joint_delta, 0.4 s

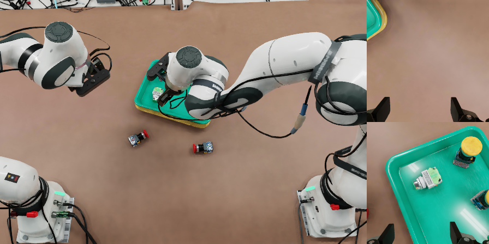R joints 49 20 9 -117 -16 154 23, 360 45 152, 22 22 -95, 74 -67 2, 75. L joints -16 -22 -16 -152 7 138 105, 384 339 223, 19 9 -98, -63 78 -5, 79. Camera -242 -20 1168, 43 1 -90, -2 -100 -2

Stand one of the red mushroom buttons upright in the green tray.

R322542692502666535090499 L500500500500500500500501
